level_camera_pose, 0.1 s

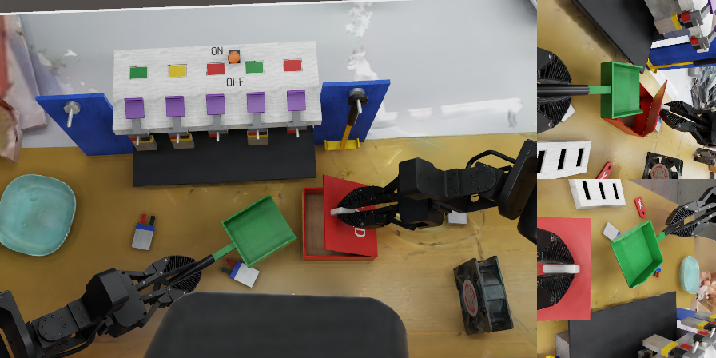R 129 974 220, -76 65 0, 0 0 100, 10. L -128 982 123, 73 54 43, 51 0 -86, 14. Camera 1104, 0 96 27, 100 0 0
R532743305424565500500500600010 L468745281573554543551500414014

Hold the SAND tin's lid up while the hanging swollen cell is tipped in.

R530746304433574499499500600000 L466748284573554541548500412000
